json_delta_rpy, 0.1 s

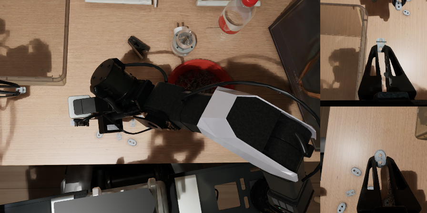R 232 67 92, 1 67 -74, 100 -1 0, 13. L 284 191 183, -3 -72 -70, -100 6 -2, 8. Camera 149 -19 850, 10 -9 -99, -14 -99 8

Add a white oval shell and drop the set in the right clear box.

{"right": {"position": {"x": 5.7, "y": 5.1, "z": 13.0}, "rotation": {"roll": 1.1, "pitch": -0.3, "yaw": -0.9}, "grip": 0.07}, "left": {"position": {"x": 8.0, "y": -0.2, "z": -0.1}, "grip": 0.03}}
